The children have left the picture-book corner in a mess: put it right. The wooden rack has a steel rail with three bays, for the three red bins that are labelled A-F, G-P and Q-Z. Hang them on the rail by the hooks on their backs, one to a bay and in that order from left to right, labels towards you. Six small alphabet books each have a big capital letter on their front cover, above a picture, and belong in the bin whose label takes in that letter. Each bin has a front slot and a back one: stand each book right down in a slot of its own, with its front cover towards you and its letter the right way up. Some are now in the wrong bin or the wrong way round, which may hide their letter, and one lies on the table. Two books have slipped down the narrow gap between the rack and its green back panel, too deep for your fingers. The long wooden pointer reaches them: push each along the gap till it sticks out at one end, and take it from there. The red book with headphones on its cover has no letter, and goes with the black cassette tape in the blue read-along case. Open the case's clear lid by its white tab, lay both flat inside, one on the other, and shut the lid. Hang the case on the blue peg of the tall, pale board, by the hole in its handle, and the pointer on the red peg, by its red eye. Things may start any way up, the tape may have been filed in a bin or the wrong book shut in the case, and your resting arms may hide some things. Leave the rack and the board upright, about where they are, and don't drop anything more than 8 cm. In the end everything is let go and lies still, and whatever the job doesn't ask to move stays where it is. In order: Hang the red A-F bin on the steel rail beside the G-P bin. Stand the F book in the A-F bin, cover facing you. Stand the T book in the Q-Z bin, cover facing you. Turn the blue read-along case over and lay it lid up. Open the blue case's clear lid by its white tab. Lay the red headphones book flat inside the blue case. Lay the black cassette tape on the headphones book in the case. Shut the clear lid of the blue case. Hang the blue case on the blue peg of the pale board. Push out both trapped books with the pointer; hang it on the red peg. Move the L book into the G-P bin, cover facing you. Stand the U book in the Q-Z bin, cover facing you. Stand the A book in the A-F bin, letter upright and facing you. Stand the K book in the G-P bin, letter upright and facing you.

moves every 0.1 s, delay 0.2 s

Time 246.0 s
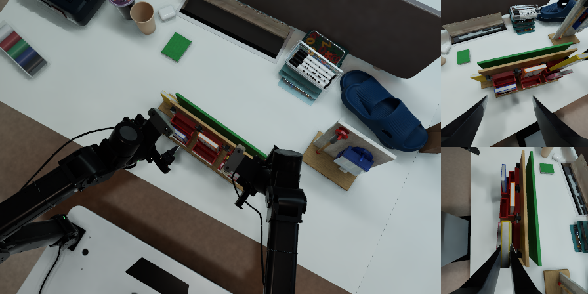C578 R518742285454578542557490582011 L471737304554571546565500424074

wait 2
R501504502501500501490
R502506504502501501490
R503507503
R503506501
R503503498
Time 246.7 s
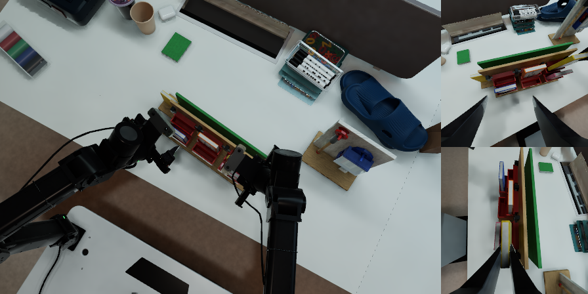C578 R518744286455578543558489581011 L471737304554571546565500424074

R504502497
R502504499500499499490
R499508500
R499511502497500496490
R498511503496501495490
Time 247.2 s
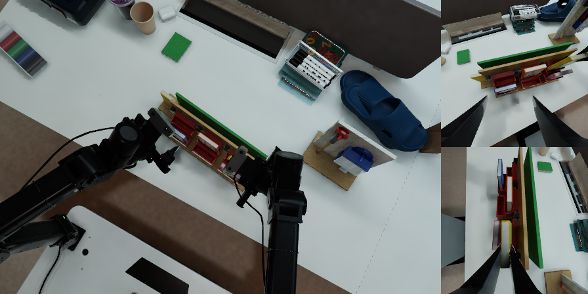C578 R519746286455577544558488581012 L471737304554571546565500424074

R498510503496501494490
R498508502496501495490
R499506501497501497490
R499507501497501497490
R498507502496501496490
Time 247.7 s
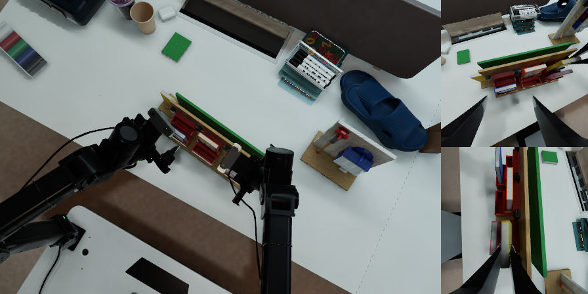C578 R517750287461583541557487581012 L471737304554571546565500424074

R498507502497500497490
R500504500
R501502499
R501502499
R501502499
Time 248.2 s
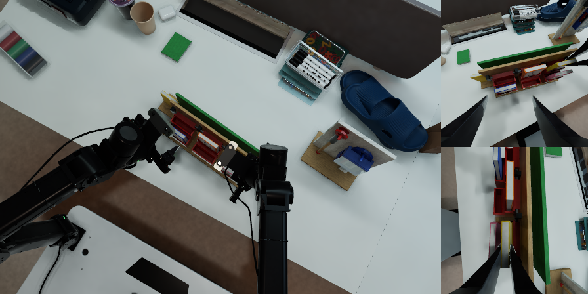C578 R517751288464585539557488581012 L471737304554571546565500424074

R501501499
R501502499
R501502499
R501501499
R501502499
R501502499
R501501499
R501501499
R501502499
R501502499
R501502499
R501502499
R501502499
R501502499
hold
R501501500499500500514 L498500505500504500500
R501501500499500500512 L496500509500508500500
R504491495500500500509 L493498516500514500495
R507479492 L493495519501518501495
R507475491 L492496520501521501500
R506477492 L491499519500523501500
R502488495 L491505519500523500500
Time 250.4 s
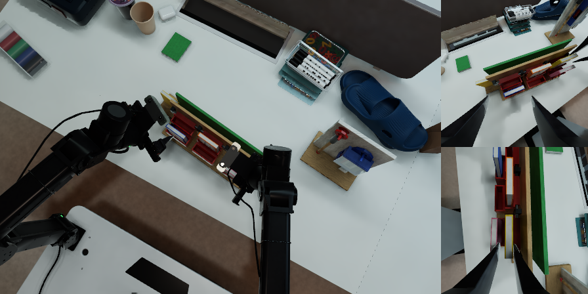C578 R519747285465585538558488580022 L468736313561570536550500413070

R499493497 L491509519500523500500
R497495499 L491514519500523500500
R497495500 L491517518500524500500
R497495500 L490522518500524500500
R497495500 L490526517500523499500
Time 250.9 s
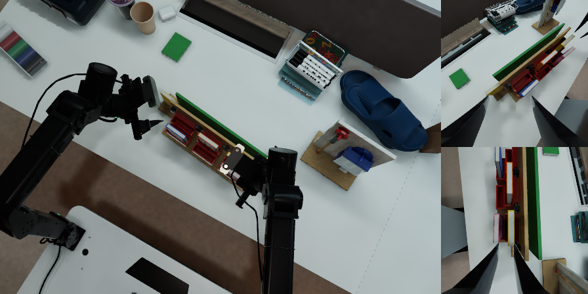C578 R521746284465586538558488581022 L463741325569571514520500402070

R497495500 L494517508500516499500
R498496500 L496516505499513499500
R498497500 L497514506500513498500
R499498501 L495519508498513498500
L495513504498509499500
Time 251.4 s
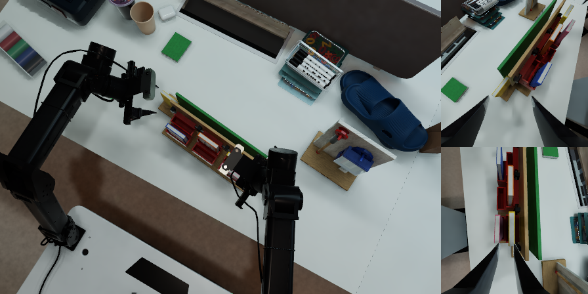C578 R520745284464585538558488581022 L459751333570571497495501400070

L498508501499508498500
L499506501499507498500
L499508501498506498500
L498506500498505498500
L499504499498505498500
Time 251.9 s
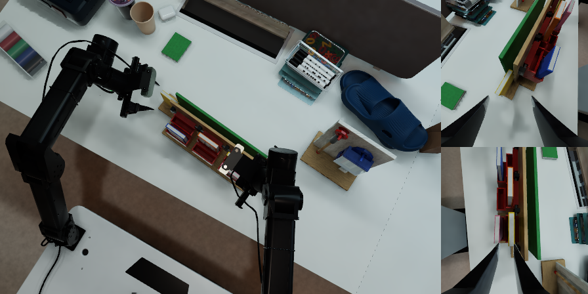C578 R520744284464585539558488581022 L457757337569572489484501401070

L499502499498504498500
L499503499498504498500
L499503500498504498500
L499502499497504498500
L500500497497502498500
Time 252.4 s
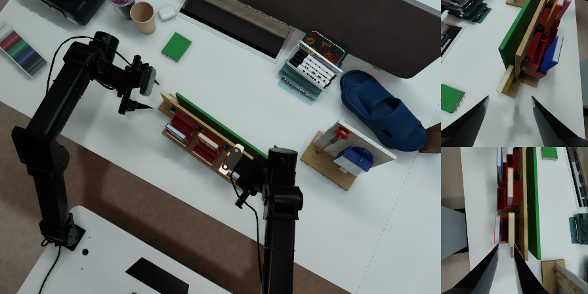C578 R520744284464585539558488581022 L456760339568572486478502403070

L501498495497501498500
L501497496
L501497496
L501498496
L501498495
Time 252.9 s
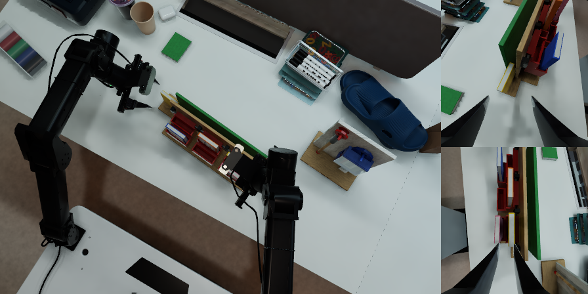C578 R520744284464585539558488581022 L456760339568572484476501403070

L501498496
L501498496
L501498495
L501498496
L501498496
L501498496
L501498496
L501498496
L501497496
L502498496
L501498497
L501499497
L501499497
L501499497
L501499497
L501498497
L501498498
L501498498
L501498498
L501498497
L501498497
L500499498
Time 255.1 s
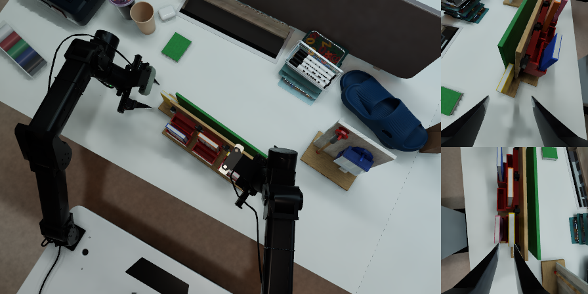C578 R520744284464585539558488581022 L456760339568571483476500403070

L500499498
R493499499504502501500 L508505504
R485498499507503503500 L515511511500500500500
R474493500512506505540 L519516507
R468489503517508507540 L519517499
R464489504519510508540 L514513497
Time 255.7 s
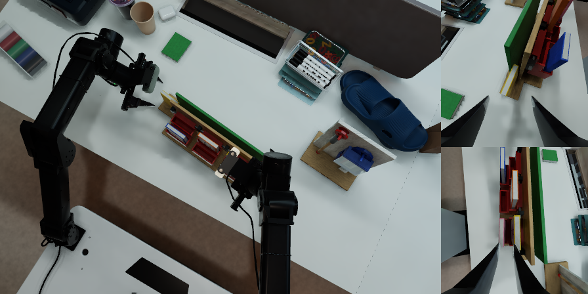C578 R516745283463583542559486580029 L459763341569571483475501403070

R465490505520511507528 L509510499
R465493506520512507516 L503505498500499500460
R466495506520512508506 L499503495500499500460
R481494507514509506500 L499499495500499500460
R482495506514510506500 L499495496501499500463
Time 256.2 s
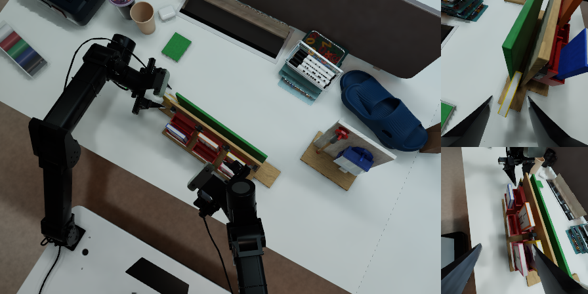C578 R495745281461563567570474566083 L464769339569570482475500403037

R476498504517511506500 L499496495500499500475
R479499503513508505500 L499497499501499500488
R480497505514509506500 L500497499502499500489
R478501505517511507500 L499497497501499500489
R481504502512508506500 L499497497501499500489
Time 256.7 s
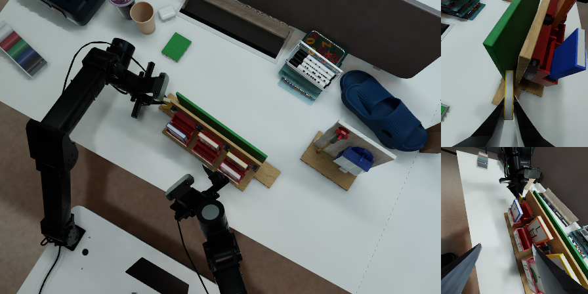C578 R485746281464546581578468553083 L464768337569570482475500403011

R486500504512508506500 L499497498
R487498505513509506500 L500497500
R486502502511507505500 L500497500
R492497502509507505500 L500497499
R500493503507506504500 L500497500
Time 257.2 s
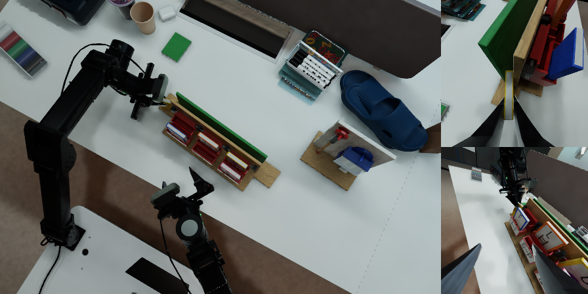C578 R473752280467531589584466543083 L464768337569570483476500403011

R503494502504504502500 L500497499
R505496502502503501500 L494493501
R505497502501503501500 L489488502
R505497502501503501500 L484486502
R504497502501503501500 L481487501
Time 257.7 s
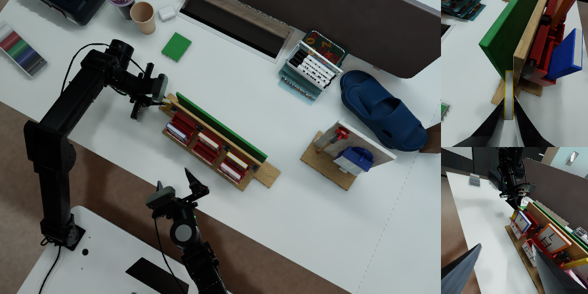C578 R472751280469526591586466539083 L463768337569570483476500403012

R504496502502503501500 L475486494498499499490
R505496502502503501500 L470484487496497497490
R504496502502503501500 L479487489497498497490
R504496502502503501500 L484487483496497496490
R504496502502503501500 L485486474494495494490
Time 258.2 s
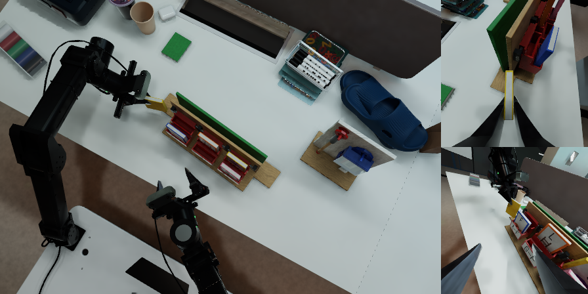C578 R472751280469527591586466539083 L450762336570569484480497402012

R504496502502502501500 L481482471493493493490
R504497502 L486481469492491493490
R503498501 L494483465490491492490
R503498501 L499485468491491492490
R503499501 L504486469491490492490
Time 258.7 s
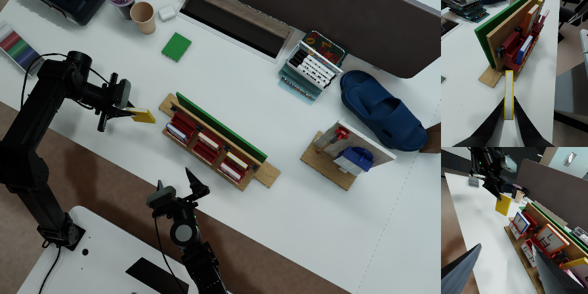C578 R473751281470525592586466538083 L444756321577561484490488401012

R503499501 L507487467490489492490
R503499501 L509487471491491492490
R503499501 L513488472491491492490
R502498501 L516488470490490492490
R502499500 L516489474490491493490
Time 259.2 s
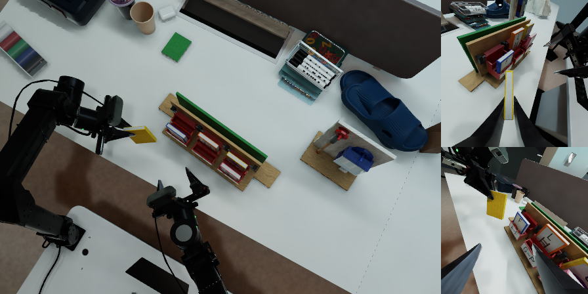C578 R473751281470525592586466538083 L446751307585551489502476403012

L519489478490490492490
L520490480490490492490
L520489483491491493490
L513492491494494495490
L512494495495494496490
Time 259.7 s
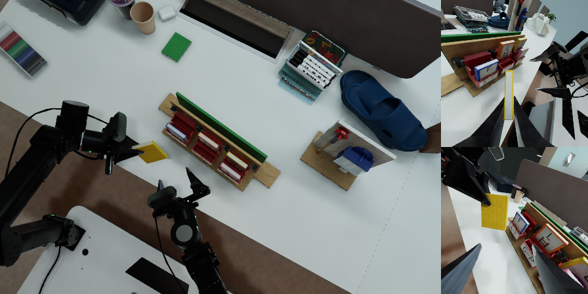C578 R473751281470525592586466537083 L455747295591541495512462408011

L512495497495495497490
L513495498496495497490
L510497499497495498490
L508497499497496498490
L505497501499497499490
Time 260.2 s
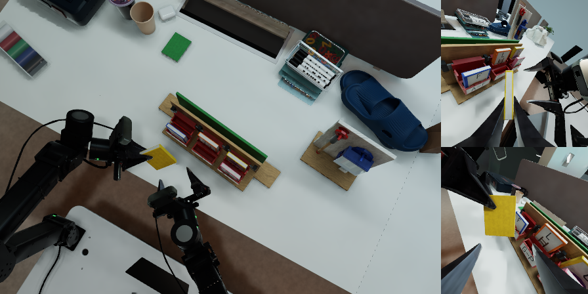C578 R473751281471525592587466537083 L460746292593536498515455412011

L505498503499497499490
L506498503499497499490
L508498503499497498490
L507498504499497499490
L504498504
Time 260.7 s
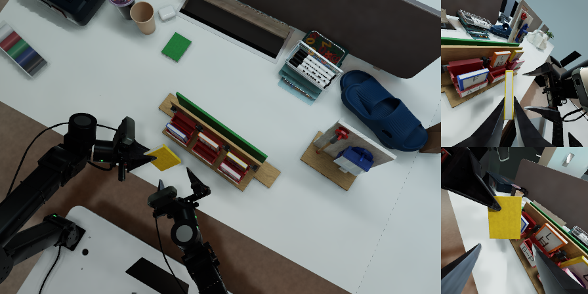C578 R473751281471525592587466537083 L463745292594534500517452414012

L501499503
L501499503
L501499503
L501499503
L501499503
L501499502
hold
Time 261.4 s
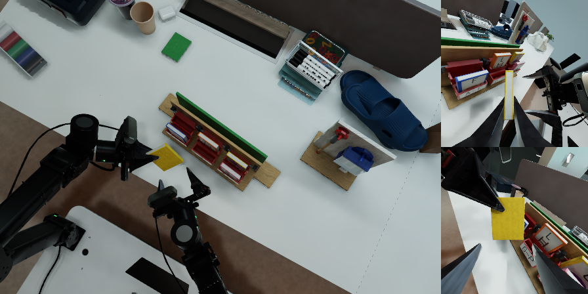C578 R473750281471525592587466537083 L464745292594534501518451415012

hold
hold
R497501510
R494503519499500500500
R493504524
R493506522
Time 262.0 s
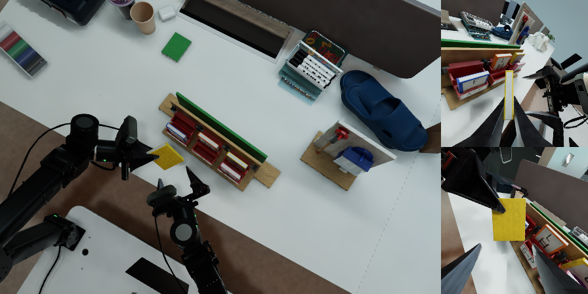C578 R472750284471524593587466536083 L464744293594534501519452415012

R494506516497499500500
R495506511497499500500
R497505506498499500467
R498505503498499499467
R499503501499499499480
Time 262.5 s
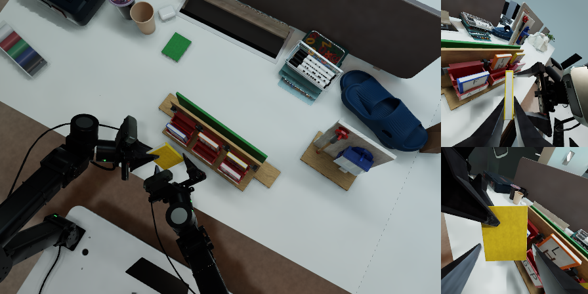C578 R470751291471525592587467536071 L464744293594534501519452414012

R499503501499499499488
R499503501499499499488
R499503501499499499488
R499503500
R499503500
R499503501
R499503501
R499503501 L500500500500500500520
R499503501 L500500499499501500520
R499503501 L488496499499501500516
R499502500 L475492499
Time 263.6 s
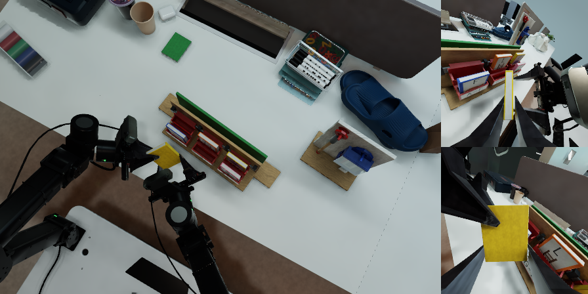C578 R470752291471526592587467537063 L464744293594534501519451415028

L471485498
L473481496501504500500
L483473493503509499540
L492466490504513498540
L498475490503510498540
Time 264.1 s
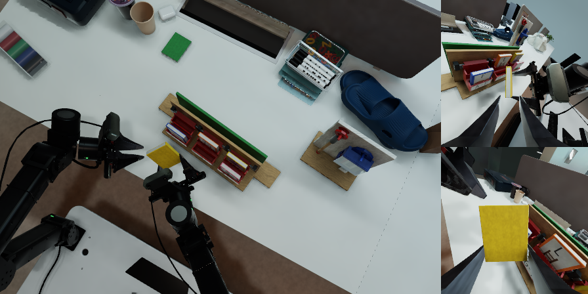C578 R470752291471527592587467537063 L453736293594534499517453413044

L506477490504511497521
L514474490505514497508
L513475491505513496500
R499502494500498503490 L517478489505514496500
R498503487500495505490 L523478488506515497500
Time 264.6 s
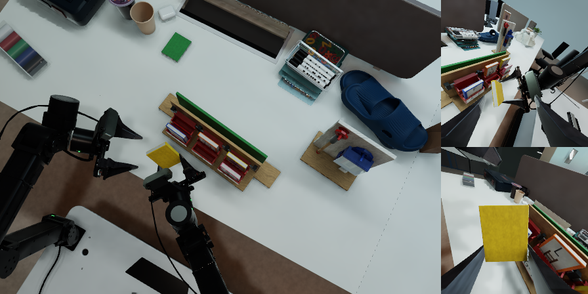C578 R470752291471527592587467537063 L457724290594532484498461408083

R498502487500495506490 L520481490505513497500
R501495486501493509490 L521483490505512497500
R503493483501490512490 L527484490505514497500
R502494486501491510490 L523486491505512497500
R502492486501489511490 L524490491505513497500
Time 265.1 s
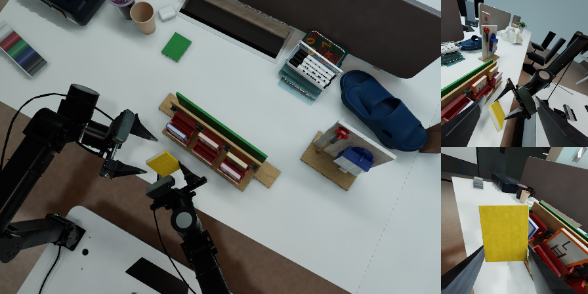C578 R470754285459525588585475547063 L468715286589531467476472407083

R504491484501487513490 L529491490506515497500
R504491488501490511490 L523495491505512498500
R504489488501490512490 L518500493504510498500
R506488485501487513490 L519502493505511498500
R510485483500484515490 L517507494504510499500
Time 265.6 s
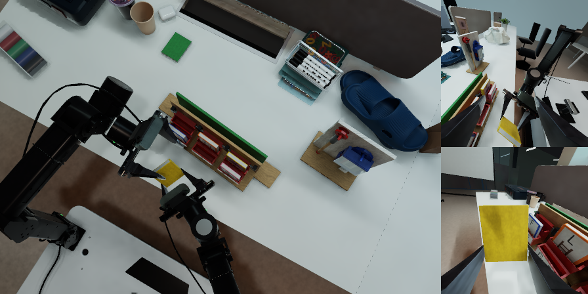C578 R471752279442518579579489560063 L480711282583531454457482411083

R511483484501483516490 L510509495503507499500
R512480484501483516490 L503505498502503500500
R514480485500483515490 L501502499
R519477488499486513490
R521475491499488510490
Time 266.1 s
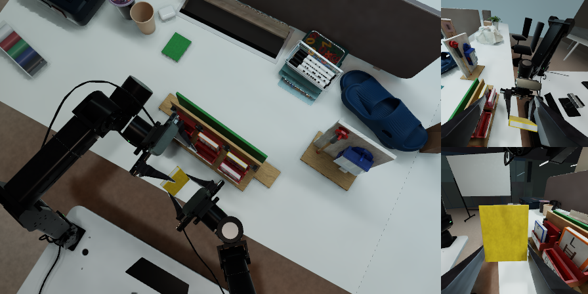C578 R478745273422501563563505577063 L485714281579532447448487416083

R518477494499492508490
R515479498500495504490
R512483501
R511486503
R509491502
